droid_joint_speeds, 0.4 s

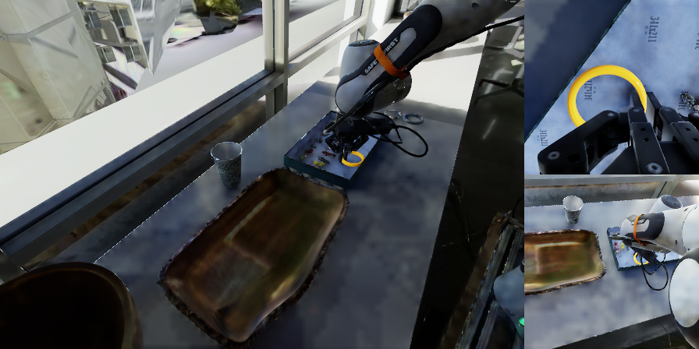R joints 4 17 -15 -131 6 148 29, 524 -103 20, 0 -1 -100, 70 71 -1, 10. Camera 203 568 574, 54 -53 -66, -72 -69 -4

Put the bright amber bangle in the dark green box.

[-0.01, 0.00, 0.01, 0.00, -0.01, 0.00, 0.00, 1.00]
